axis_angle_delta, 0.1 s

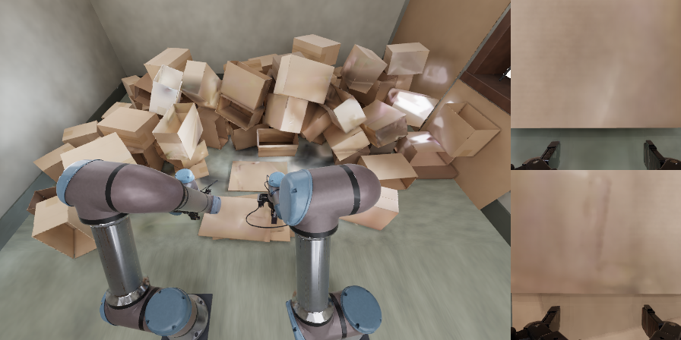R 458 -71 46, 0 0 -100, 99 -11 0, 87. L 489 334 44, 0 0 -100, -99 12 0, 88. Camera -100 6 1046, 66 2 -75, -1 -100 -3

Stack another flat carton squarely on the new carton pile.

right position: -0.5 0.0 -1.7; rotation: -0.11 0.99 -0.04 0.3; gripper: 8.7
left position: 0.4 0.0 -1.8; rotation: 0.12 0.98 -0.13 0.1
